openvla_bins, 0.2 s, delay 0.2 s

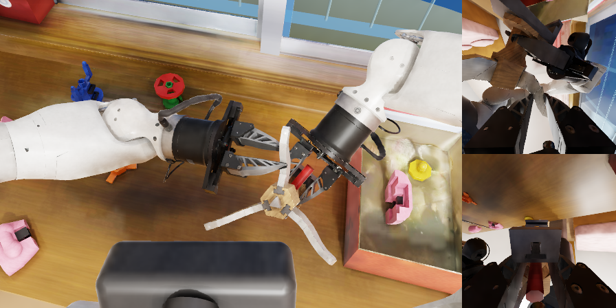R 92 63 689, -61 76 22, 73 64 -22, 30. L 69 3 623, 93 16 -34, 27 -91 31, 18. Camera 854, -1 -49 -87

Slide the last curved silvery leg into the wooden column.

129 128 129 128 129 127 0 128 128 128 128 128 128 0
